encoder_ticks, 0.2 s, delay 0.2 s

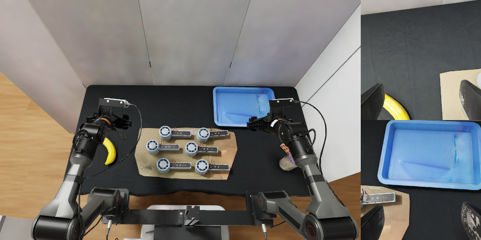R joints 5 62 -50 -1 45 1, 290 -284 249, 59 7 -81, 9 -100 -2, 79. L joints -5 60 -45 5 39 -2, 292 294 254, 65 0 -76, -7 -100 -6, 80. Camera -110 30 1013, 46 1 -89, 2 -100 0
2106,2749,1482,2038,2560,2056,79,1987,2727,1531,2101,2489,2025,80

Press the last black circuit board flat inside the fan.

2106,2749,1482,2038,2560,2056,80,1979,2745,1479,2063,2557,2032,80
